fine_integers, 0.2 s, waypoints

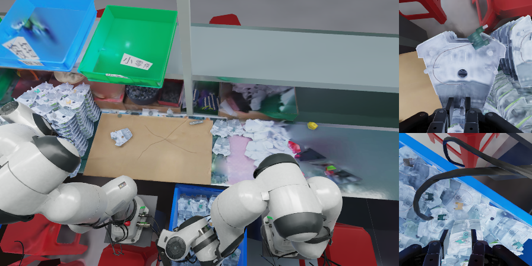R -125 101 20, -1 1 -100, 86 52 -1, 35. L 263 741 156, -6 1 -100, 19 98 0, 21. Camera -49 31 1155, 40 3 -91, 8 -100 0
-12458,10068,1992,-15364,-27281,0,3488,26305,74118,15632,-2937,-30638,-58,2057

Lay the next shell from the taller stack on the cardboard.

-11977,9073,6418,-15337,-27484,-34,3453,26586,74464,15225,-2819,-30649,-28,43
